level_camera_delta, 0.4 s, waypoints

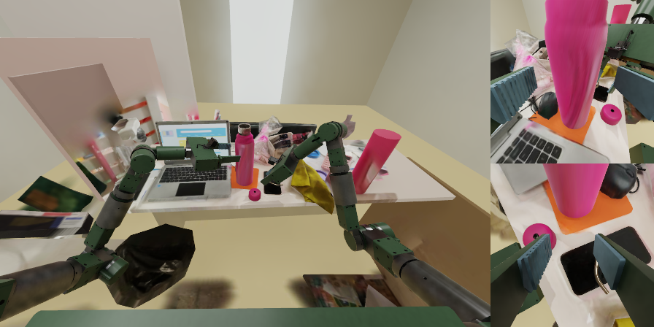R 90 447 495, -51 83 23, 45 3 89, 47. L -49 345 524, 87 25 42, 43 0 -90, 86. Base. Head 0 38. Camera 515, 0 60 80, 100 -1 0

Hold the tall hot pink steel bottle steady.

R483482479516490532516 L500500500 E500500
